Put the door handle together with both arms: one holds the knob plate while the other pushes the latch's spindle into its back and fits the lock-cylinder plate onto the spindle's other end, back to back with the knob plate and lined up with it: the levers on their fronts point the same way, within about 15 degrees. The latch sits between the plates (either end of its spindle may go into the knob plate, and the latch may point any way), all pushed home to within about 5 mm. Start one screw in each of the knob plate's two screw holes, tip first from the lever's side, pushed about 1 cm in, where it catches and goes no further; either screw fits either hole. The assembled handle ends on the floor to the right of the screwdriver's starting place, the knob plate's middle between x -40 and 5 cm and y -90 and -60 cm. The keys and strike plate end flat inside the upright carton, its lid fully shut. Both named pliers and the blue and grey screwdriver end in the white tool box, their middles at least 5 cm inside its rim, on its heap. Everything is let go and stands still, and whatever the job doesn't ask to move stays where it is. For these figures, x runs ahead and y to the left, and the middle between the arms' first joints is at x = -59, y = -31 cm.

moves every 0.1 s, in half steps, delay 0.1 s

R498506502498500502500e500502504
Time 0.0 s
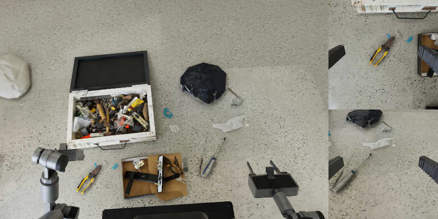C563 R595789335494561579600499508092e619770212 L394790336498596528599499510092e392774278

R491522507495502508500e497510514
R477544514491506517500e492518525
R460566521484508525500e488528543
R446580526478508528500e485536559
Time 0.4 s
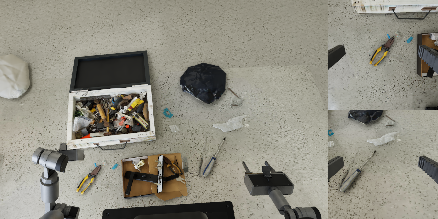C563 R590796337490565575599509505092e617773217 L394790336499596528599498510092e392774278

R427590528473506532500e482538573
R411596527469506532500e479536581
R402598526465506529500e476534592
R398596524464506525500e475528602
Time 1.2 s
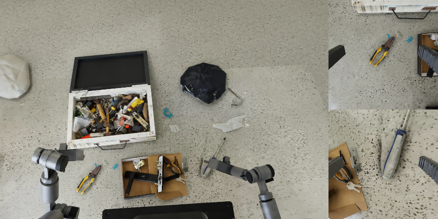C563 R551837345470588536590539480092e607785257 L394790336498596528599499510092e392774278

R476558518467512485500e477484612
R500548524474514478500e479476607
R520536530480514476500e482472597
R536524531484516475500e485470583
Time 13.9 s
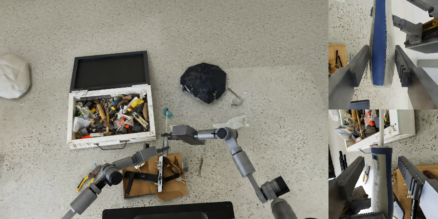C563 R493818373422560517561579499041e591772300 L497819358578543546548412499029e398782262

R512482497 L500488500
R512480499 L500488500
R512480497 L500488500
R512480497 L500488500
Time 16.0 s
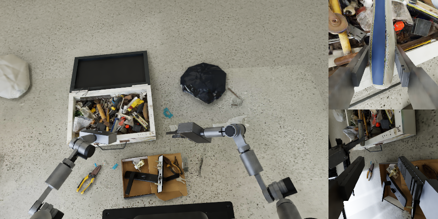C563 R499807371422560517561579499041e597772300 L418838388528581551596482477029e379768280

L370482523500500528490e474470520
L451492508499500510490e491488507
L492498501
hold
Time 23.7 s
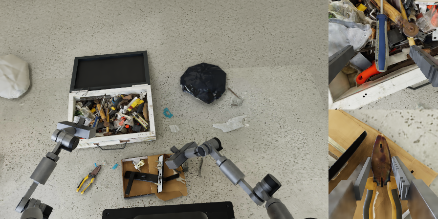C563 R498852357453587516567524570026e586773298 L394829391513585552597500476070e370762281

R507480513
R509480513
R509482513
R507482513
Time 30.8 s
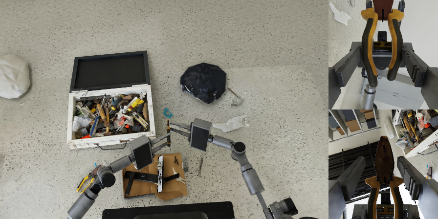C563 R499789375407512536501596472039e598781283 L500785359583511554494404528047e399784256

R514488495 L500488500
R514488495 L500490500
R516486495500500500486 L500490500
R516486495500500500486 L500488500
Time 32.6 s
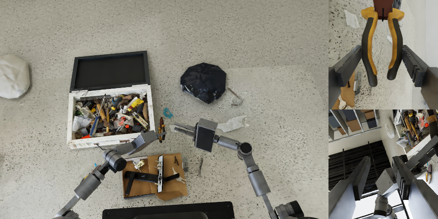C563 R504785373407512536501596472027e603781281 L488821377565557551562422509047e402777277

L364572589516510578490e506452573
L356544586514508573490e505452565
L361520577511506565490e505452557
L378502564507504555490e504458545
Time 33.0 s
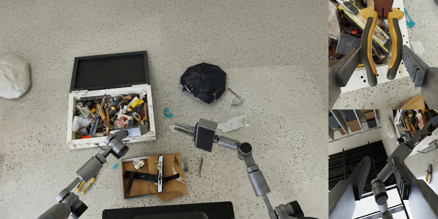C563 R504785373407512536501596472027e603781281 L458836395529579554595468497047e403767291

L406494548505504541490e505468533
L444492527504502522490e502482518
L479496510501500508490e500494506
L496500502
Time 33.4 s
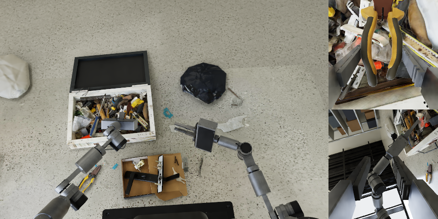C563 R504785373407512536501596472027e603781281 L441835404509582556600493494046e403761297

hold
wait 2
L500510500
L502520500
L502524500
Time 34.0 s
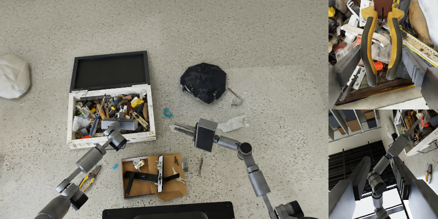C563 R504785373407512536501596472027e603781281 L441837404509582556600493494046e404761297

L502522500
L502522500502500498490
L502524500
L502524500
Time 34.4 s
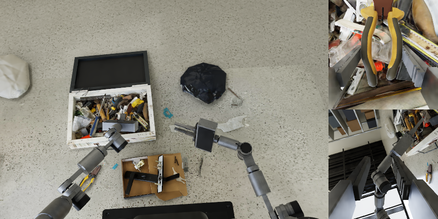C563 R504785373407512536501596472027e603781281 L442841404510582557600493494046e406761297

L502520500
L502514500
L500510500
L500506500500500500515
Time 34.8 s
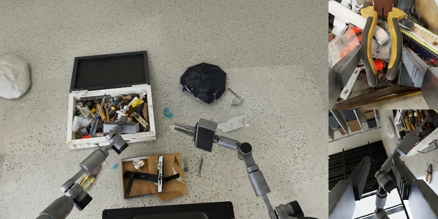C563 R504785373407512536501596472027e603781281 L442845404510581557600493493046e408761297

L500502500500500500515
L500500500500500500511
hold
hold
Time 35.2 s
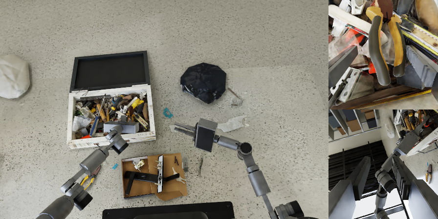C563 R504785373407512536501596472027e603781281 L442845405510581557600493493060e408761298

hold
L498490500
L498478500
L498474500
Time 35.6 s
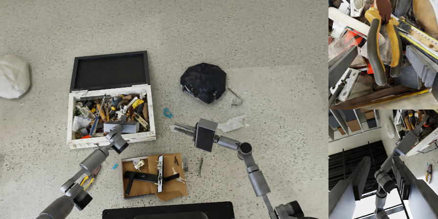C563 R504785373407512536501596472027e603781281 L443843405510581558599492493060e407761297

L496474500
L498474498500500500466
L499476494500500500466
L499476490500500500477
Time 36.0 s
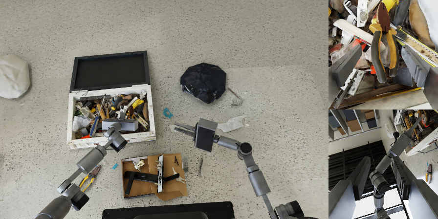C563 R504785373407512536501596472027e603781281 L442837405510581558599492493043e404762297

L499476490500500500490
L499478490500500500495
L501478488
L501476488
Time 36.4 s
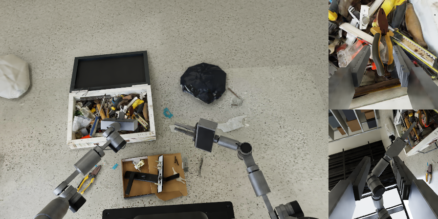C563 R504785373407512536501596472027e603781281 L442832403510581558599492493028e401763295

L501476490
L500488494
hold
hold
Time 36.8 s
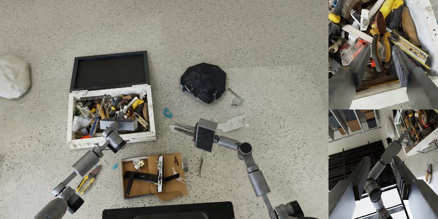C563 R504785373407512536501596472027e603781281 L443828401510581558599492493027e399763294

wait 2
L503506486496496496500e496504496
L512524449485486483500e486516481
L526542404475476466500e473530460
L537552365465470457500e463540441
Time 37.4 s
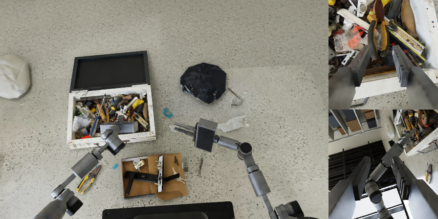C563 R504785373407512536501596472027e603781281 L445831393514584553598482502027e397766291

L546550335458468454500e459542432
L549534323453470456500e458536428
L542522333455474464500e461528435
L534510360462480475500e470520445
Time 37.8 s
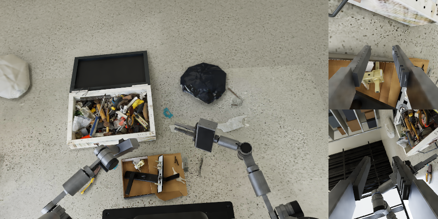C563 R504785373407512536501596472027e603781281 L455839359534589531583457534027e389773278

L519502413477490484500e483512466
L507502468493496493500e493504485
L500502494
hold
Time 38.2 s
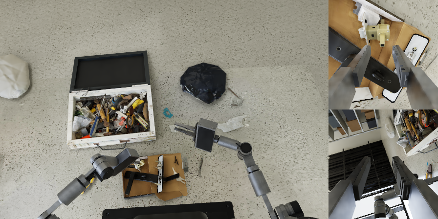C563 R504785373407512536501596472027e603781281 L458840343541589520576455547027e385776271

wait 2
L504508502
L508518503
L510522503500502502500
L510520505
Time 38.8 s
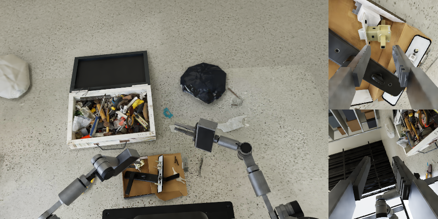C563 R504785373407512536501596472027e603781281 L459843344540589520576455547027e386776271

L509520507
L511520507
L510518505
L508516505
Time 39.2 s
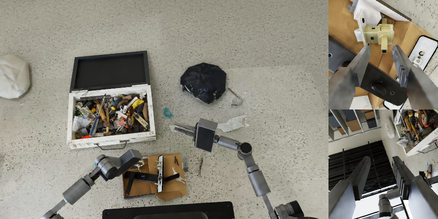C563 R504785373407512536501596472027e603781281 L461848344540589520576456547027e389777272

L506512502
L504510500
L504506500500500500473
L502502500500500500473
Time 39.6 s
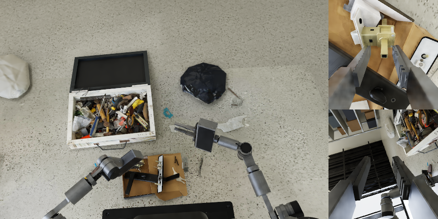C563 R504785373407512536501596472027e603781281 L462850345540589520576455547022e391777272

L500500500500500500484
L498500500500500500494
L500500500500500500494
L500500500500500500494
L500488500
L500478500
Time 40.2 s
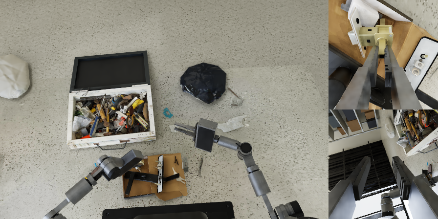C563 R504785373407512536501596472027e603781281 L463850345540589520576455546007e391777272

L500476500
L498476500
L498476502
L500476502
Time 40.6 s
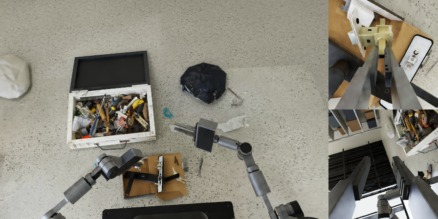C563 R504785373407512536501596472027e603781281 L463845345540589520577455546007e390777273

L500476500
L498476500
L500476502
L500476500
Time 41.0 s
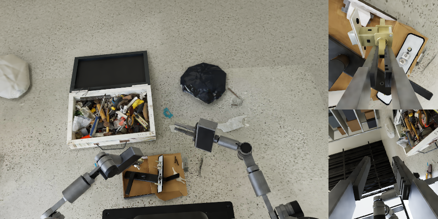C563 R504785373407512536501596472027e603781281 L463839345540589520577455546007e389776274

L500476500
L500476500
L500476500
L500476500
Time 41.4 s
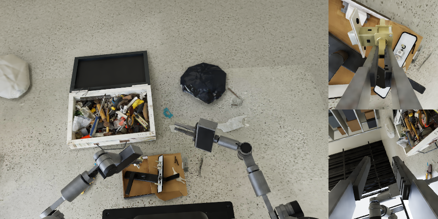C563 R504785373407512536501596472027e603781281 L463834345540589520576455546007e388775275

L498476502
L498474502
L500474500
L500476500
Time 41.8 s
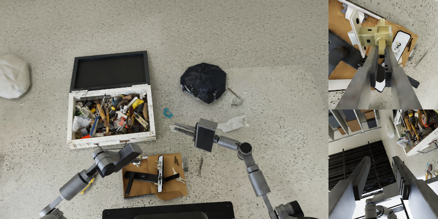C563 R504785373407512536501596472027e603781281 L463829345540589520577455546007e388774277

L500486500
hold
hold
hold
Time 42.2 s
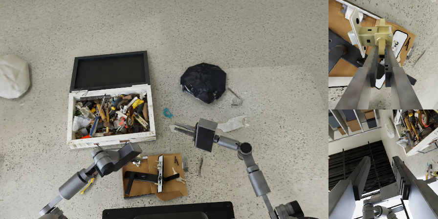C563 R504785373407512536501596472027e603781281 L462826345540589520577455546007e388774277

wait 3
L500504498e500500500
L503510492492500497494e504500502
L509514485483502493494e511498507
L518516475477502488494e515498511
L527514468471502484494e519496514
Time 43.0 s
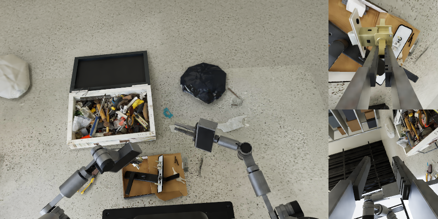C563 R504785373407512536501596472027e603781281 L464829342543589512575457550007e389773278

L537504461466502479494e525496516
L550488458462502473494e529494518
L562472459461502465494e529494518
L569452462461502457494e531492519
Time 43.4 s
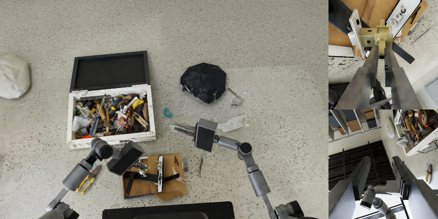C563 R504785373407512536501596472027e603781281 L472828334559580488568458560007e394772282

L577426468462500451494e531492519
L576408476464498447494e533490519
L573390490469498443494e533490519
L562380503471496443494e533488519
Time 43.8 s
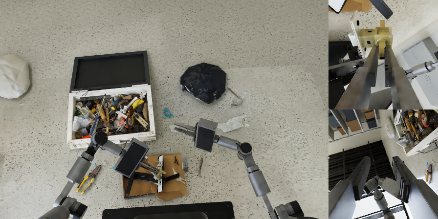C563 R504785373407512536501596472027e603781281 L488811328584546471551453572007e401771286

L551376514475494444494e529490516
L539380519480492446494e525490512
L526392524484490453494e521494508
L514412525487492463494e519494508
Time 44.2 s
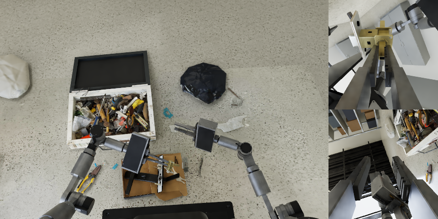C563 R504785373407512536501596472027e603781281 L498786331596503471527451583007e407768289

L506434521492494473494e515494507
L503460512495496484494e508496505
L500488504499498494494e504498502
hold
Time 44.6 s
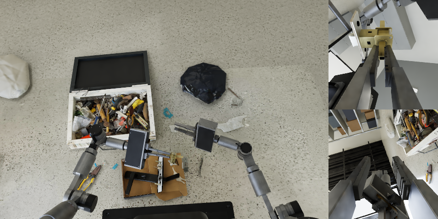C563 R504785373407512536501596472027e603781281 L500774335596485475515452586007e409767290

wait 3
R498500498e500500500
R499502492504496498500e500500500
R501506482510490495500e498500502
R502508474516484495500e498498504
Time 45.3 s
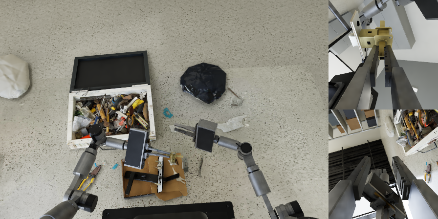C563 R504785372407512534503597474027e603781281 L500774335596485475515452586007e409768290

R503508466520480496500e498498506
R505504460522478496500e498498506
R508502454526474498500e497498508
R510498449530472502500e497498508
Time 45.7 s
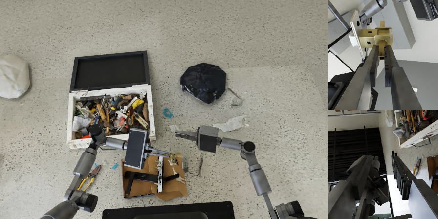C563 R506787364403511520510599492027e603781282 L500774335596485475515452586007e409768290

R513492445534472507500e498498506
R519488445535474509500e498498506
R523486444533476511500e498498504
R523482444533476513500e496498504
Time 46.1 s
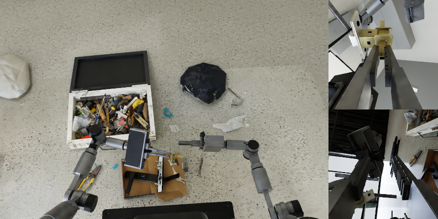C563 R509785352400503501503598520027e602780283 L500774335596485475515452586007e409768290

R524480450533480515500e496498506
R526478454529482516500e498498506
R525480460525484516500e498498506
R521484468521488514500e500498504
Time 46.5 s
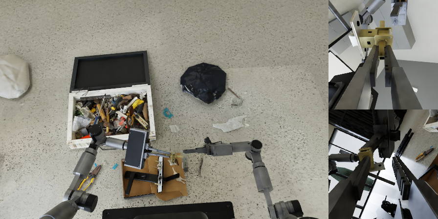C563 R515781341401493486488590542027e602780284 L500774335596485475515452586007e409768290

R516488477515492511500e500500500
R509492487509496507500e500500500
R502496494e500502498
hold
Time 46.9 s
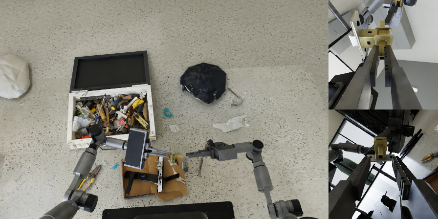C563 R518779337403488480479584549027e601779285 L500774335596485475515452586007e409768290

hold
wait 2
R490500497
R480500496
R476498496
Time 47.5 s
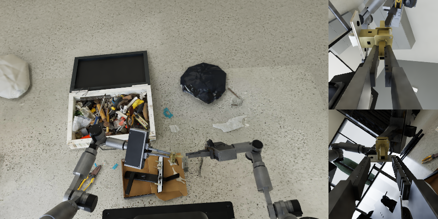C563 R517778337403488479479584550027e601780285 L500774335596485475515452586007e409768290

R474498494
R476498494
R476496494
R480498494
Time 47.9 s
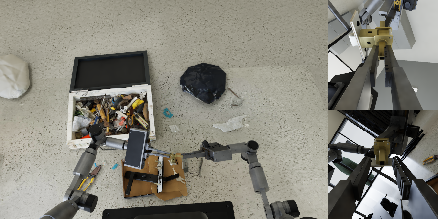C563 R511778336403488479479584550027e598780284 L500774335596485475515452586007e409768290

R484498497
R490498499
R494500500
R496500500498502500473
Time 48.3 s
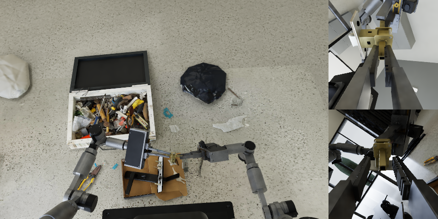C563 R509777335403488479479584550027e597780283 L500774335596485475515452586007e409768290

R498500500498502500473
R500500498500500500484
R500500500500500500493
R498500500500500500493
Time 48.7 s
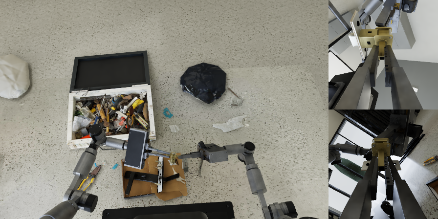C563 R508778335403488480479584550007e596781283 L500774335596484475515452586007e409768290

R498500500500500500493
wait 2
R500500500 L500498500500500500520
R502498500 L500500500500500500520
L500500500500500500513
R502498502
R502496502
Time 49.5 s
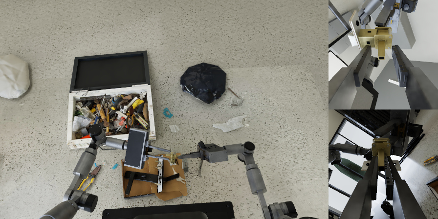C563 R508777335403488480479584550007e596781283 L499774335596484475515451586026e409768290

hold
R502492502 L492494503
R502486502 L484488505
R502484500 L481486506
